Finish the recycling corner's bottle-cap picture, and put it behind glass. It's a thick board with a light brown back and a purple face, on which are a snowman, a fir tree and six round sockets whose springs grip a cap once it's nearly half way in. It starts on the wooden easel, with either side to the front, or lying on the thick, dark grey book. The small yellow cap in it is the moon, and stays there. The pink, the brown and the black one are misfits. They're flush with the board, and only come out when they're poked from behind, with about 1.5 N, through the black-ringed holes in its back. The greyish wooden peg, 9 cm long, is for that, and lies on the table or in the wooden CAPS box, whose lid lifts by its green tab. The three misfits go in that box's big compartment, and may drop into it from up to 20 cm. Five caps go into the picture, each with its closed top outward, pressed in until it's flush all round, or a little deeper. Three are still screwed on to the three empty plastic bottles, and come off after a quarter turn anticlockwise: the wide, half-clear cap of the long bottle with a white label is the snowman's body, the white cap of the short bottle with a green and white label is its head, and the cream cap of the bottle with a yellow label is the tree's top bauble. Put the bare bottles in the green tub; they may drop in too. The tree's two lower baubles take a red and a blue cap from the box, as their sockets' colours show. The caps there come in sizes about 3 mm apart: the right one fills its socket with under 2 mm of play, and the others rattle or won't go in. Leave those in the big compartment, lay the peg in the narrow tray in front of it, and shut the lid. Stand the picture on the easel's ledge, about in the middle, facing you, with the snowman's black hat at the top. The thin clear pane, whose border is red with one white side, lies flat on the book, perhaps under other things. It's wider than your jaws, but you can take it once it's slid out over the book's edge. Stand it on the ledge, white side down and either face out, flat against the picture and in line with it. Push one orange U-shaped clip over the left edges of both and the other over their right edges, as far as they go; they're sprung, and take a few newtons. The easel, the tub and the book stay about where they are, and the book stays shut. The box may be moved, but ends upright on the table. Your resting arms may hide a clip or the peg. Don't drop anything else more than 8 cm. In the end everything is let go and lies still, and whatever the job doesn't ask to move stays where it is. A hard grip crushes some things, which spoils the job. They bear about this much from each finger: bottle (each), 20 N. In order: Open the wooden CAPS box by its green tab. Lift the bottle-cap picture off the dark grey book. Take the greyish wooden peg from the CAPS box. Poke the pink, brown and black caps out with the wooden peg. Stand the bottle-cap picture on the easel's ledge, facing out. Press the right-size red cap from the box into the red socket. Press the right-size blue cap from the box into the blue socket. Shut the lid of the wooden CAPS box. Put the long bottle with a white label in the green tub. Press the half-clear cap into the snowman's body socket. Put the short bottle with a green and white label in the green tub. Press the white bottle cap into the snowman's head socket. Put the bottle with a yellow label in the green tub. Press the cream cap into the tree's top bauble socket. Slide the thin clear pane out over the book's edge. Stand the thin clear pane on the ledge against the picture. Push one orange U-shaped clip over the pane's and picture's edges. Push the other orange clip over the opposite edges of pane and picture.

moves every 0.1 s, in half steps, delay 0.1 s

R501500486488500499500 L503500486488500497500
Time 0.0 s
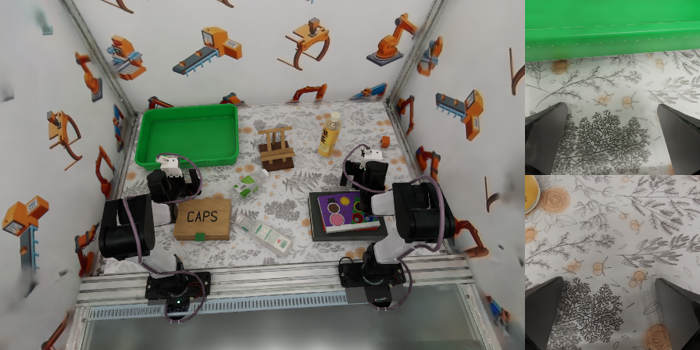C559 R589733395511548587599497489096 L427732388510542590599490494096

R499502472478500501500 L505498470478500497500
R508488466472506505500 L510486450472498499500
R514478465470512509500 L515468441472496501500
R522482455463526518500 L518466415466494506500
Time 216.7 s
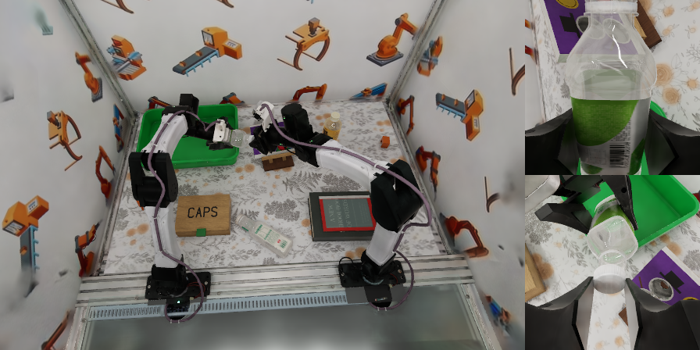C559 R490686399419537546548495588032 L473704413586549509482548414055

R513478483 L488506501502498506500
R513476483 L490504502502498506500
R513476483 L492504502
R511476486 L496502500
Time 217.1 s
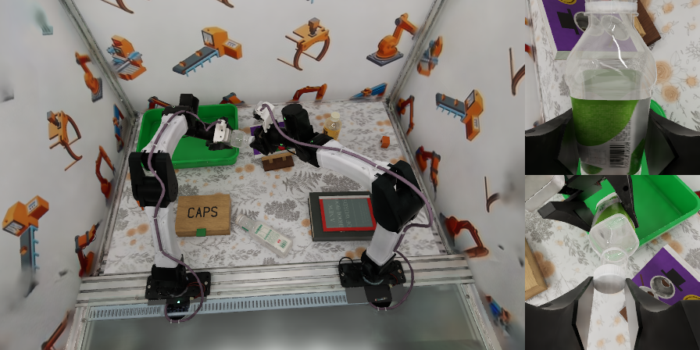C559 R491685398419537545547496588032 L473704413585551510481548414055

R506482490
R504496496
R502504498 L500492502
R500506500 L500492502
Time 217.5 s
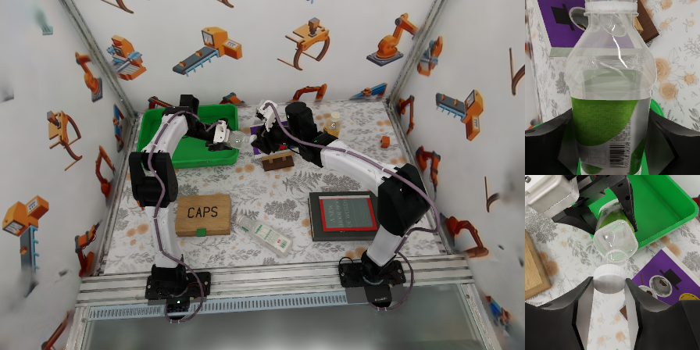C559 R492682396418536544546495589032 L472705413585552510481547414055

R500504502 L500492502
L502492502
L502492500
L502492500
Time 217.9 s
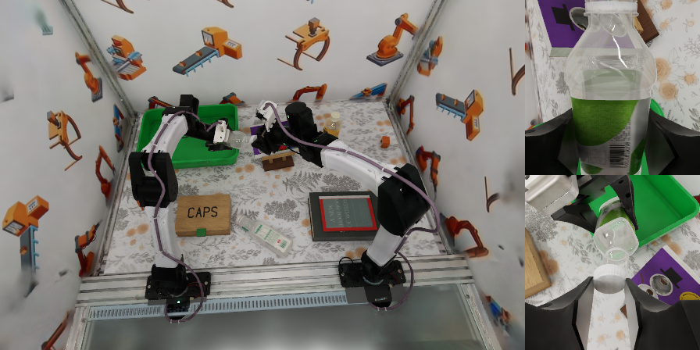C559 R492682396418536544546495589032 L472705413585552510481547414055

L500494502
hold
hold
hold
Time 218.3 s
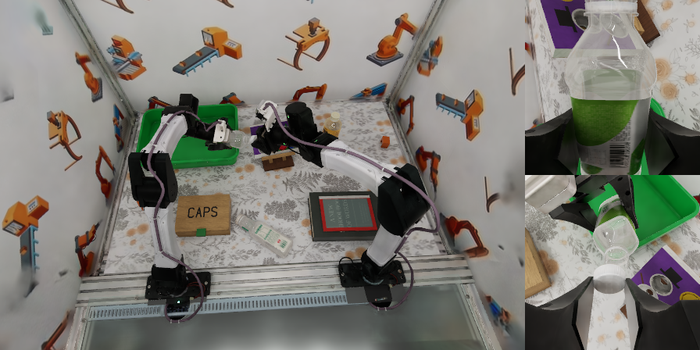C559 R492682396418536544546495589032 L472704413585552510481548414055

R520506511500520498500 L482498507480478503500
R539508522500540494500 L461496514460454508500
R556512543502574498500 L441490525447430514500
R563502559508602504500 L424480539445416515500
R552500554511608513500 L418476546451408518500
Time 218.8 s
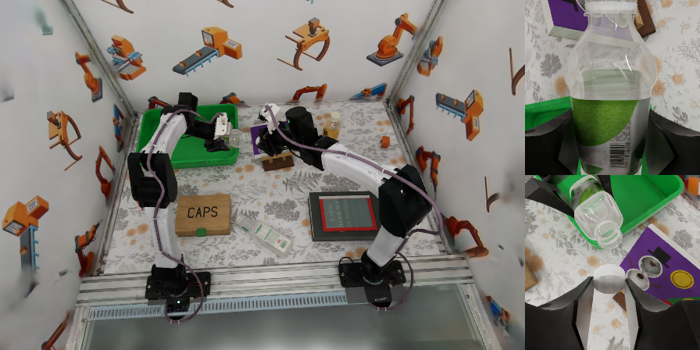C559 R498688399430541558561493579032 L468706413580558515496530405055

R540500550515606519500 L420478550455406516500
R532508548517596523500 L428492551459404516500
R526524547517590525500 L434500551461402516500
R506554542509568520500 L437518553465400516500
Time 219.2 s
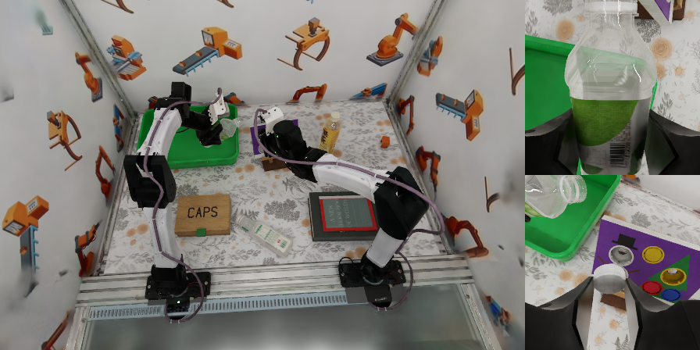C559 R501689404459535584588492546032 L459702418564570531534510406055

R488568534505550516500 L443532557467400517500
R488556541503534514500 L449554558469398515500
R490536550505528512500 L457568560469398515500
R492506548507520514500 L470580553471400513500
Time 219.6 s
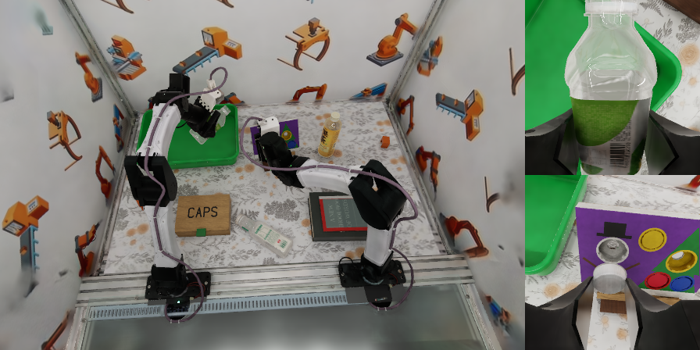C559 R501702409477536591596493527032 L450701423541580544572502430055

R488486539509514514500 L476582551473400513500
R493482532509512514500 L484592537473410515500
R493488528509512512500 L493602528471420517500
R493496526508510510500 L503612516471440515500
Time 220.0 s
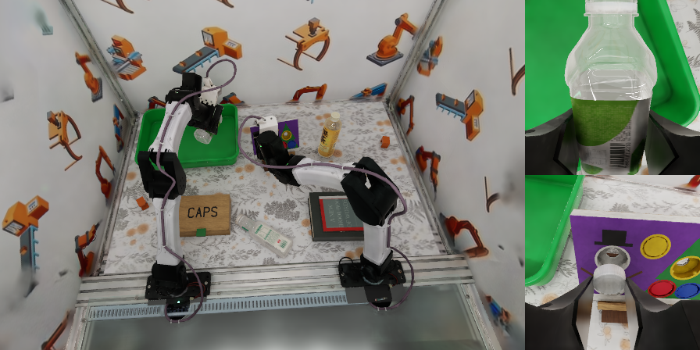C559 R500703412479534592597495524032 L449709430518586548594500465055

R493500526506510508500 L510618510473454513500
R495498524506510508500 L504616500479468511500
R495494522506510508500 L498610498484476509500
R495492518506508508500 L492584498490482510500
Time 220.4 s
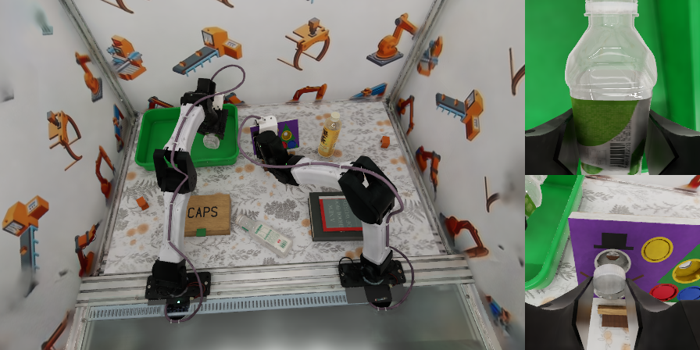C559 R499704413479533592597495524032 L452722432507591540598500483055

R495492518506508508500 L494562510498486508500
R495492518506508508500 L495550516500490508500
R493494516504508508500 L495546514500492506500
R495494514504508506500 L497542514500492506500
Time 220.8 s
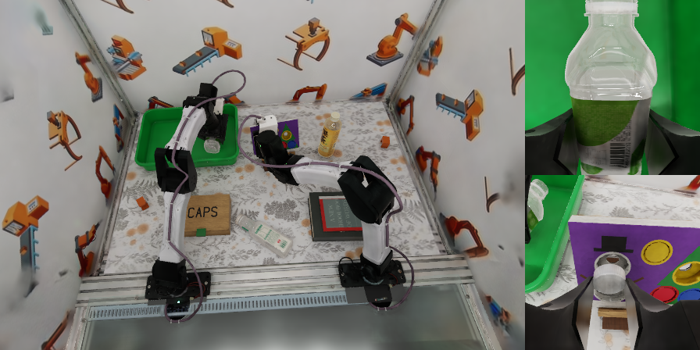C559 R499703414479532592597496523032 L451726430505593537599500486055

R500496508502506504500 L497542514500492506500
R502498504 L498542510498494506500
L500534504498496504500
L500516502
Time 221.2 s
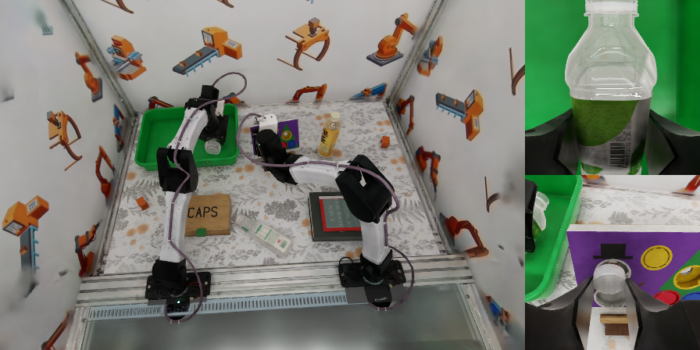C559 R499703416481531593598498520032 L451730432502593537599502489055

hold
L498494502
L500496500
L500496498
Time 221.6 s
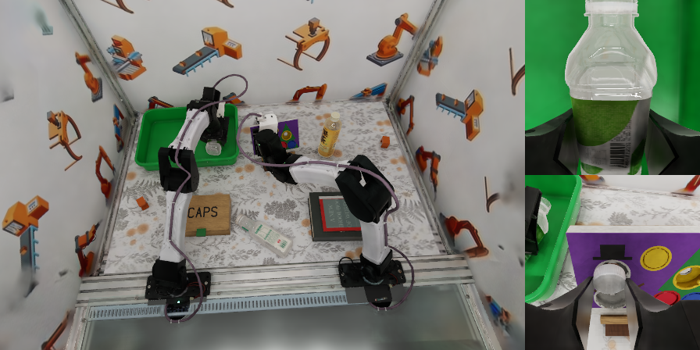C559 R499703416482531593598498520032 L451732432501593538599503490055

L500496498
L500496498
L498496498
L500496498
L500496498
L500496498
L498496498500502500527
L500496498500502500527
L500496498500502500515
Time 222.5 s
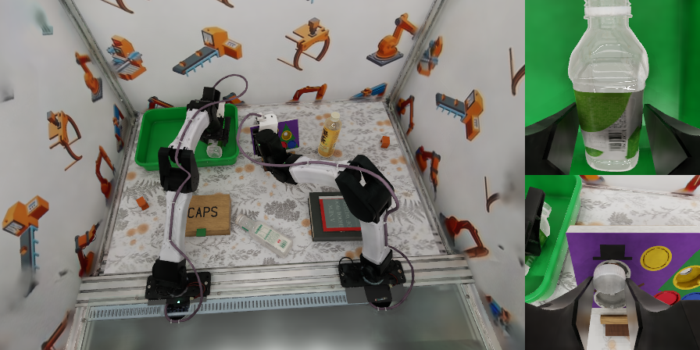C559 R499703416482531593598498520032 L451732432501593538599503490073

L500496498
L500496498
L500496498
L500494500
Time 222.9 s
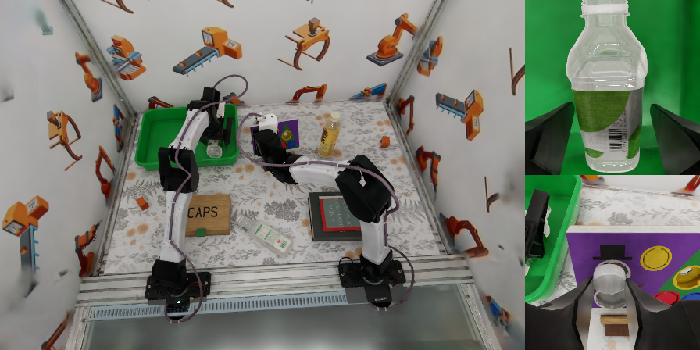C559 R499703416482531593598498520032 L451732432501593537599503490081

L500492500
L500490502
L500490502
L500490502
L500490504
L500490502
L500490504
L500490504
L500492502
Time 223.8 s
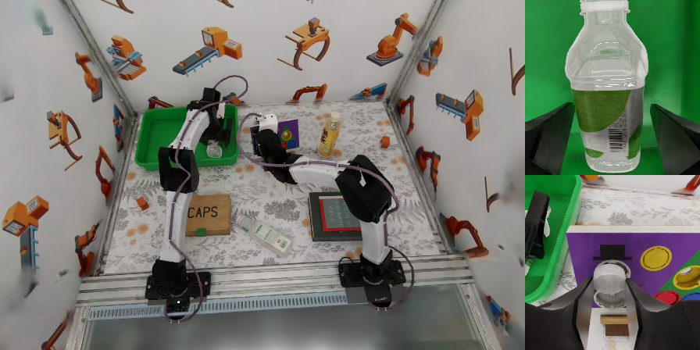C559 R499703416482531593598498520032 L451732432501593537599503489081

L500494502
L500494502
hold
hold
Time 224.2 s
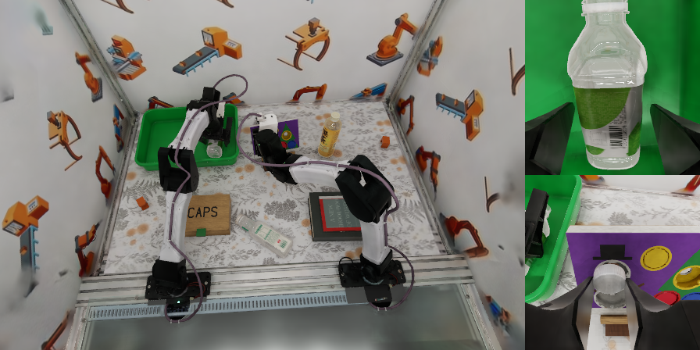C559 R499703416482531593598498520032 L451731432501593538599503489081

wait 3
R502500502502502500500
R504502504
R504502506
R504500506
R504498506
